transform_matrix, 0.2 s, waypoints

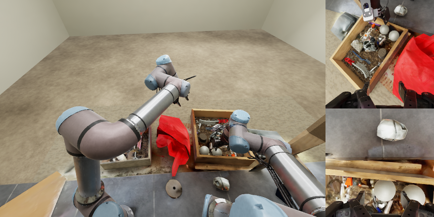R 373 -279 125, -1 0 -100, -4 100 0, 74. L 602 -35 308, -6 -42 -91, -54 78 -32, 60. Camera -47 60 922, 69 4 -72, 4 -100 -2
right matrix: -0.999 -0.044 -0.014 0.373 -0.044 0.999 0.000 -0.279 0.014 0.000 -1.000 0.125; gripper: 0.074
left matrix: -0.837 -0.543 -0.063 0.602 -0.472 0.776 -0.419 -0.035 0.276 -0.321 -0.906 0.308; gripper: 0.060

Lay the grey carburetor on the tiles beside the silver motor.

right matrix: -0.976 0.216 -0.005 0.413 0.216 0.976 0.003 -0.272 0.006 0.002 -1.000 0.110
left matrix: -0.838 -0.543 -0.059 0.602 -0.472 0.775 -0.420 -0.035 0.274 -0.324 -0.906 0.309
